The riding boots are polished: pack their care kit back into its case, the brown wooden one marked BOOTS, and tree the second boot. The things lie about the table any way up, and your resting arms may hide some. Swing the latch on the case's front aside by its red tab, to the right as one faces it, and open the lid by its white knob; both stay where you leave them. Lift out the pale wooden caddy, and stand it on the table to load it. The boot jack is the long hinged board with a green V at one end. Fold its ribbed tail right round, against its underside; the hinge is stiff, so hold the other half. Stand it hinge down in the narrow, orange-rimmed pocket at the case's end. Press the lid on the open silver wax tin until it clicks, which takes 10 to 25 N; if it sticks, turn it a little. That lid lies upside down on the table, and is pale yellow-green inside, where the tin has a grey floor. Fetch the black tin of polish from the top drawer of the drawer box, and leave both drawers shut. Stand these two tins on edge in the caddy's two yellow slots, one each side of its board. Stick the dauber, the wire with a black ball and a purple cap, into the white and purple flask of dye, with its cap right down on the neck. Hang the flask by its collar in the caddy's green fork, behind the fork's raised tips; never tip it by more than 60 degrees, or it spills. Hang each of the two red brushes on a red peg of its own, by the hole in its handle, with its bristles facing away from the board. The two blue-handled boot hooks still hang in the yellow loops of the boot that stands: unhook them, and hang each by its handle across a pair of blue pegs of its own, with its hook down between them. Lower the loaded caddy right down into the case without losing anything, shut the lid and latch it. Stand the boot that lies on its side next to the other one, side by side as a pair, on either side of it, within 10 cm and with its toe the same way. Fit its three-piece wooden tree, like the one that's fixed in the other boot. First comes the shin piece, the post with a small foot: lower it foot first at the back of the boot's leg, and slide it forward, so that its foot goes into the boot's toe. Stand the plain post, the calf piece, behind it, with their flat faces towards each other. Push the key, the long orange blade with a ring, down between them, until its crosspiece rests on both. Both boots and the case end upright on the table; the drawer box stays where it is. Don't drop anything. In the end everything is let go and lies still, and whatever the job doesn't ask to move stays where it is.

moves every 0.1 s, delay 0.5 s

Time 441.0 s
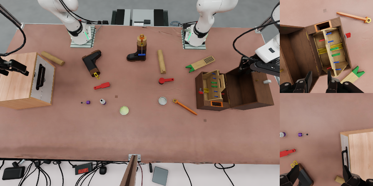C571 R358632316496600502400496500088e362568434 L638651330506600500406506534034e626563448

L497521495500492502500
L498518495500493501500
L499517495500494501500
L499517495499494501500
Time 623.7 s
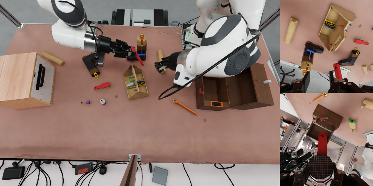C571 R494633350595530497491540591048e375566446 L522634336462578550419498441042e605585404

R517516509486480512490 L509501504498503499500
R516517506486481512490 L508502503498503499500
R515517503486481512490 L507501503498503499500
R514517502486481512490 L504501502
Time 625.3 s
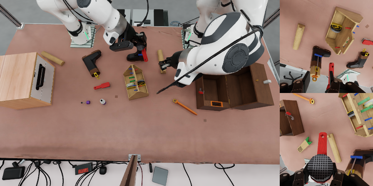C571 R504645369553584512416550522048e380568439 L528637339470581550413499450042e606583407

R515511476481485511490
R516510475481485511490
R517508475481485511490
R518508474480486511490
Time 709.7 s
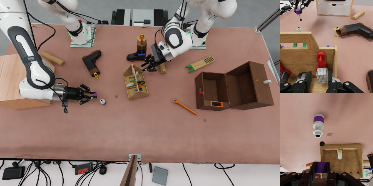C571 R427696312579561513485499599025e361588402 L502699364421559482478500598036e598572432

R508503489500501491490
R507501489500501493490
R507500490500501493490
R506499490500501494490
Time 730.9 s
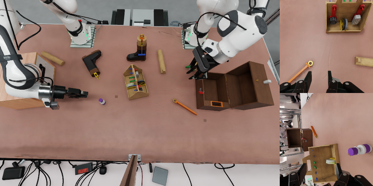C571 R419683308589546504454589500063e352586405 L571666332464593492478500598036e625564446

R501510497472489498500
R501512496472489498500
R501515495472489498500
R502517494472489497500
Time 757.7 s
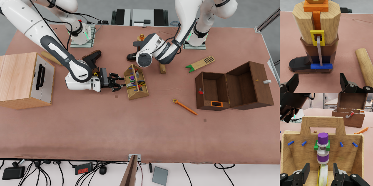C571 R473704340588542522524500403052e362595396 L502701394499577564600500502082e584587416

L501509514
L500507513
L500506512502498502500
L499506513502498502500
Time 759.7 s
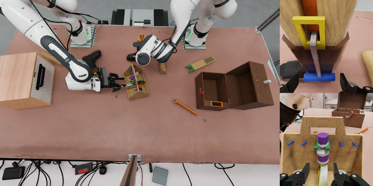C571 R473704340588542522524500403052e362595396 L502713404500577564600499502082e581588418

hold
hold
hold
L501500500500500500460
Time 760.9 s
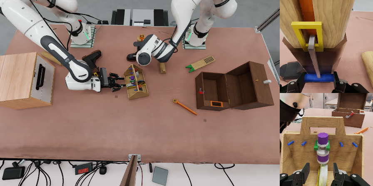C571 R473704340588542522524500403052e362595396 L502712404499576565600500503058e582588418

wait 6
L500495500
L500491499
L500488498
L501487497
L502490498
L503494499
L503497500
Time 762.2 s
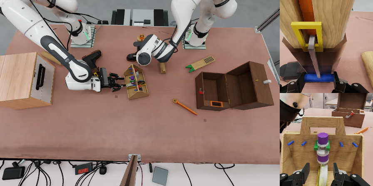C571 R473704340588542522524500403052e362595396 L502712404499576564600500503058e582587418

L503498501
L503498501
L503498501
L502498500
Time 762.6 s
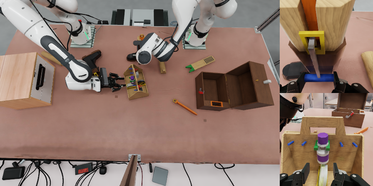C571 R473704340588542522524500403052e362595396 L502709403497577564600501503058e583586418

hold
hold
hold
hold
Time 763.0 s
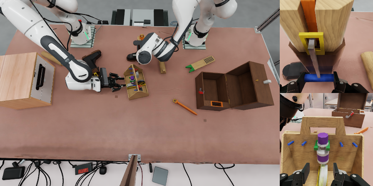C571 R473704340588542522524499403052e362595396 L502708403498577564600501503058e583586418

hold
hold
hold
hold
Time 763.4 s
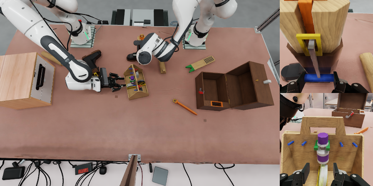C571 R473704340588542522524499403052e362595396 L503708404498576565600500502058e583586418

L501502500
L501502500
L501502500
L501502500
L501502500
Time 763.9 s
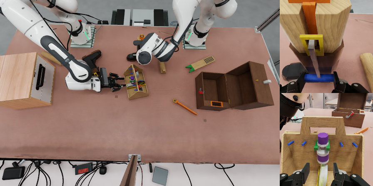C571 R473704340588542522524499403052e362595396 L502708403498576565600500503058e583586418

L501502500
L501502500
L501502500
L501502500
L501502500
L501502500
L501502500
L501502500
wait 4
L499500497
L499500494
L499500491
L498500489
L497500491
L497499494
L497499496
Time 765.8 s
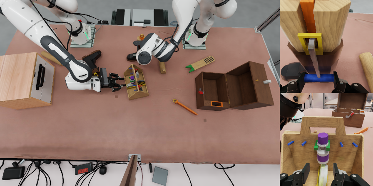C571 R473704340588542522524499403052e362595396 L503708403499576565600499503058e583586418

L497499497
L497499497
L497499497
L497499497
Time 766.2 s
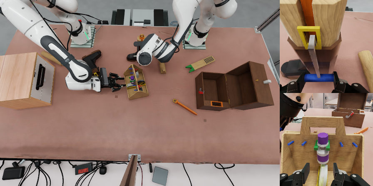C571 R473704340588542522524499403052e362595396 L503708401499577564600499503058e583587418

L498499498
hold
hold
hold
hold
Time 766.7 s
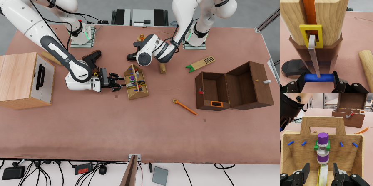C571 R473704340588542522524499403052e362595396 L503708401499577564600499503058e582587418

hold
hold
hold
R498488503500500498500 L501499491
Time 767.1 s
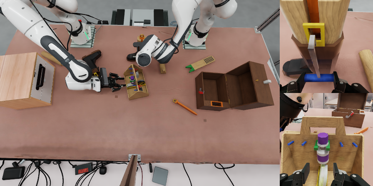C571 R473704340588542522524499403052e362595396 L502708400499576564600499503058e582588417

R496477506500500495500 L501499480
R492463509501500491500 L501492476500499500490
R488450511501500488500 L500486476500497500490
R485445513501501488500 L499482479500496499490
R481436518500501484500 L498465486500492498490
R479429524500501481500 L497448492501487496490
R477424528501501478478 L495430496501481494490
R476424529501501477478 L494417498502477494490
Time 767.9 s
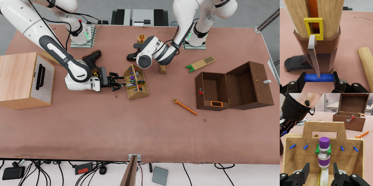C571 R473702341589539523526499403052e361595396 L503707397499576564600499503058e582588416

R476425529501502478479 L492413500503473495490
R477426528501502480495 L492415501504471495490
R480431527501503485500 L492424502506470495490
R482437526500503490500 L491431502507470496490
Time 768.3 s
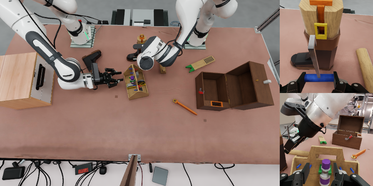C571 R470682342595519525526494404051e354591400 L502699390496576565600497509058e585587415

R486452524500503495500 L491439502509470496490
R490464522 L490443502510470496490
R494481517500502503500 L490447502511470496490
R496493513500502504500 L490449502511470496490
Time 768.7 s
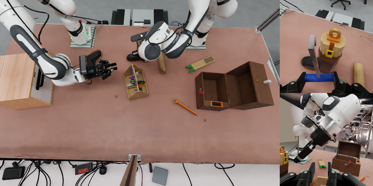C571 R465661347597496525525489404030e348586406 L501678388489577563595491528058e591580420

R497499510501503504500 L490452502512470496490
R498501507502503503500 L491454501512471497490
R497501506503503502500e504491514 L491456501513471497490
R497500506503503502500 L490459500514471498490
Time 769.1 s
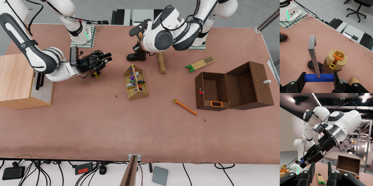C571 R460642352595483525523486404030e347579415 L498658386475575562582482555058e597575425

R497500505502502502500 L489461499514470498490
R498501504501502503500 L489463498514470498490
R500500503 L489465497515470498490
R502499502 L489466497516471499490
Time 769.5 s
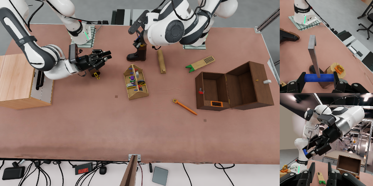C571 R460641353595485526523485404030e349577418 L496645384464571560563472572058e601572429

R502499501 L489468496517471499490
L489470496517472499490
R500499498 L490471495518472500490
R500500497 L490472495518472500490
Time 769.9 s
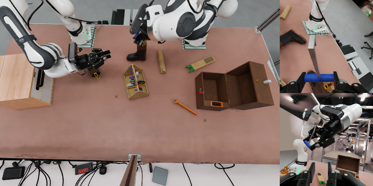C571 R459642354596485523521487403030e349575420 L493635383453567558542460581058e604570431

R500500497 L491473495519473500490
R500500497 L491474495520473500490
R500500497 L492474495521474501490
R500500497 L492475494521474501490
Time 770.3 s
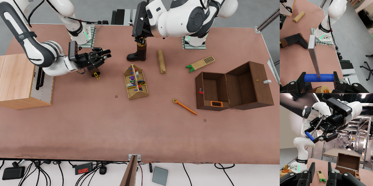C571 R460641355596487523521487403030e351574423 L490627381442561554520446582058e607568434

R500500497 L492477494522474502490
R500500497 L493478493522475502490
R500500497 L493479494523476502490
R500500497 L493480494523476502490
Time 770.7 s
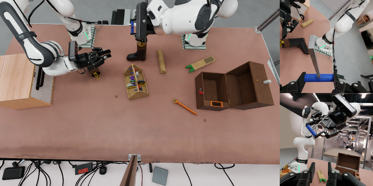C571 R460641355596487523521487403030e351574423 L487621379432555549500433574058e609567436

R500500497 L493481494524476502490
R500499498 L492482494524477503490
R501499498 L492483495525478503490
Re496502498 L493484495525478503490
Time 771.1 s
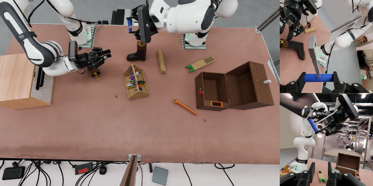C571 R460641355596487523521487403030e351574422 L484616376423547544485420558058e611566439

L493486495526479504490
R501501501 L493487495526479504490
R501501503 L494488495526480504490
R500501503 L494489494526481504490
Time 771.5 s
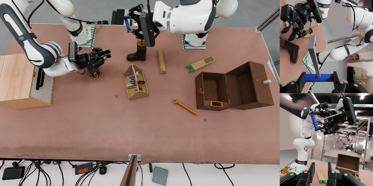C571 R459641355596486522521488403030e350575421 L481612374416538537475410536058e612566440

R499501503 L495489494527481505490
R499502503 L495491493528482505490
R498502502 L496493493528482506490
R499502502 L496494493528483506490
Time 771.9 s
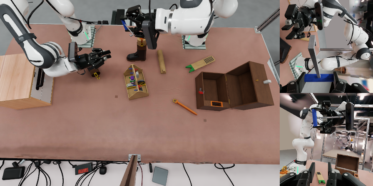C571 R460641354596486522520488403030e350575421 L478610372409529531473404510058e613565441

R499502502 L496495492528484506490
L496497492529485506490
L496498491529485507490
L496501490529486507490
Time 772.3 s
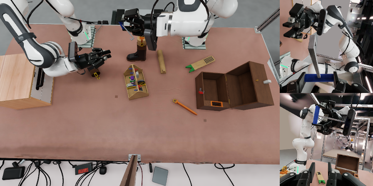C571 R460641354596486522521487403030e349575421 L475608369405519523476404483058e613565442

L495504490529486507490
L494506489529487507490
L493509488530488508490
L492511487530489509490
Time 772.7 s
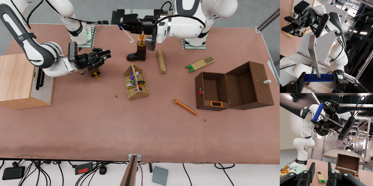C571 R459641354596486523521487403030e349575421 L472607367402509515485411457058e612565442

L492513486530490509490
L492515487530491510490
L493516487530492511490
L493517488530493512490
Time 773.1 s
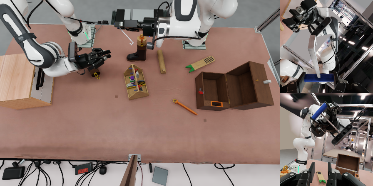C571 R459641354596486523521487403030e349575421 L470607366400499507496424435058e611565442

L494521488529494512490
L494524488529494512490
L495528488525495511490
L496530490520496509490
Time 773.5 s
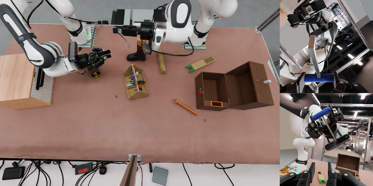C571 R459641355596486523521488403030e349575421 L467610363401490498508444418058e608566440

L497528491515496507490
L499524491512496505490
L500517492510496504490e496505490
L501513493508496503490e498503492
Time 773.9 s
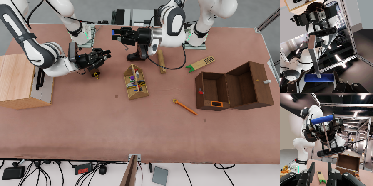C571 R459642355596486523521488403030e349575421 L464615360402480490516468407058e604568437

L502510492507496502490
L504510491505496502490
L503511491505496502490
L502513491504496502490
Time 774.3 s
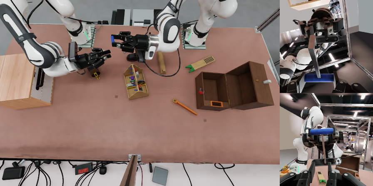C571 R459642355596486523521488403030e349575421 L462623359404476487518480404058e600571432

Re496502499 L502513491504496502490
Re496502499 L502511491504496501490
L503507491503496501490
L503504492503495501490
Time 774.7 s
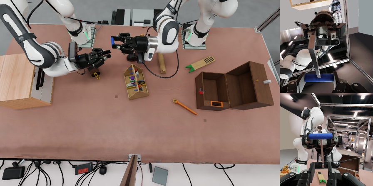C571 R459642355596486523521488403030e349575421 L462625359404475486518483403058e599572430

L503502492503496501490
L503502492503496501490
L503502492503496501490
L502503494502496501490
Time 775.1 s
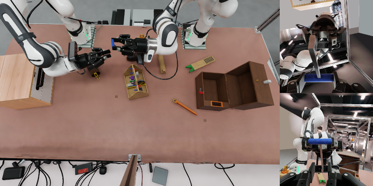C571 R459641355596486523521487403030e349575421 L462628359404475487518485403058e599573429

L502504496501497500490
L501504499
L501503501
L501501502
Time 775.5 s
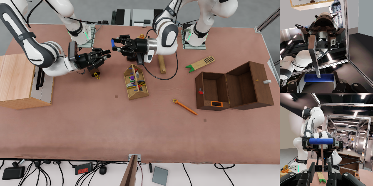C571 R459642355596487523521487403030e348575422 L462628358404475485519486403058e598573429

L500500502
L500500502
hold
hold
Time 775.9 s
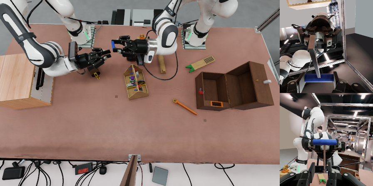C571 R459642355596486523521487403030e348575421 L462629356405474482522487403058e598573428

hold
R510498500
R519496502
R527495504
R529494504500500499500
R528494502 L501498500
R524494499 L501498500
R519495497502502498500 L501498500
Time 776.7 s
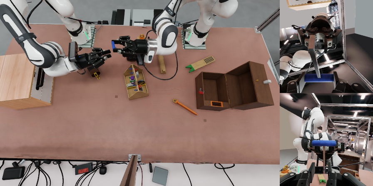C571 R460642355596486523521487403030e348575421 L462629357405475482522487403058e598573428

R516495496502502498500 L501498500
R515495496502502498500
R515495496502502498500
R516495497502502498500
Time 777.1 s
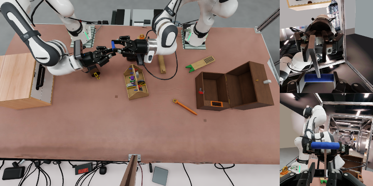C571 R466641358596488525523486404030e349575421 L462629357405475482522487403058e598573428

R516495497502502498500
R513496497502502498500
R511496496502502498500
R508496495502503498500
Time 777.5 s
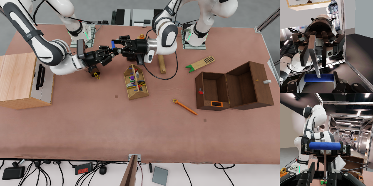C571 R470641358596488526524486404030e350576420 L462629357405475482522487403058e598573429

R507496495502503498500
R507497495502503498500
R507497496501502498500
R506499497
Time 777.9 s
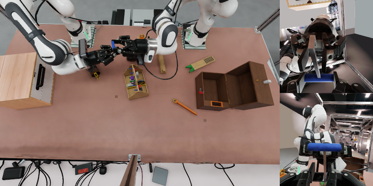C571 R472640359596488526524486404030e351576419 L462629357405475482522487403058e598573429

R504500498
R501500497
R499500497
R498500498
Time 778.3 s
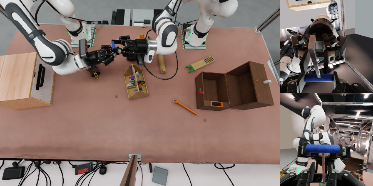C571 R473640358596487525523487404030e351576419 L462629357405475482522487403058e598573429

hold
hold
hold
hold
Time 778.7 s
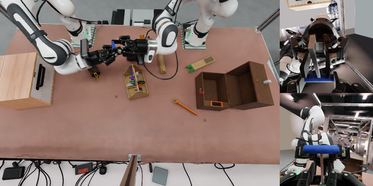C571 R474639358596486524522487403030e351576418 L462629357405475482522487403058e598573429

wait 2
R499499501500500500469
R499499501500500500469
R499499501500500500471
R499499501500500500487
R499500500500500500495
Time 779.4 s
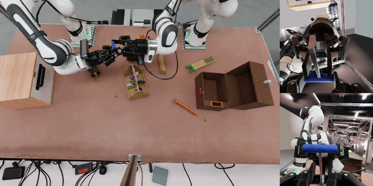C571 R474639357596486524522487403030e351576418 L462629357405475482522487403058e598573429

R499500500500500500495
R499500500500500500495
hold
hold
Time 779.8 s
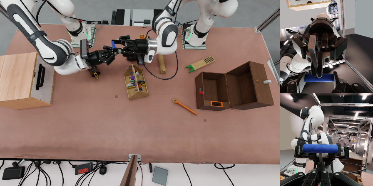C571 R474639357596485524522487403004e351576418 L462629357405475482522487403058e598573429

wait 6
L500500500500500500520
L500501500500500500520
L500501500500500500520
L500500500500500500514
hold
R501499502
R501499502
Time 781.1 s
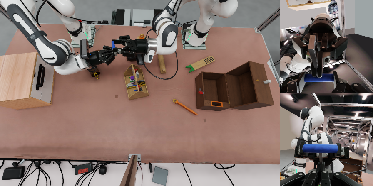C571 R474639358596485524522487403004e351576418 L462629357405475482522487403058e598573429

R501500502
R501500502
R501500502
R501500502
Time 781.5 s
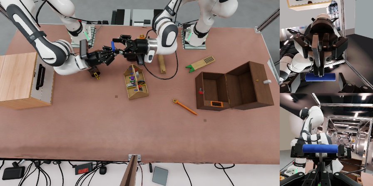C571 R474639357596485524522487403004e351576418 L462629357405475482522487403077e598573429

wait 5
L511503502
L522506504
L536510507
L546513510
L542511511
R499513500500500504495 L538509513
R498525500500500507495 L533508515499503499500
